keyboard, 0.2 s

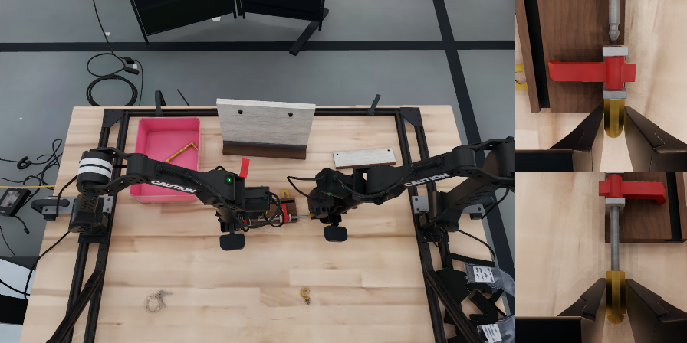R 150 1006 328, -50 87 -4, -8 0 100, 13. L -72 1006 309, 5 100 1, 8 0 -100, 13. Camera 1041, -1 91 41, 100 1 0

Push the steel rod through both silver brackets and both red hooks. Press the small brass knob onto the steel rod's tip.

R> a3 x13 L> x13
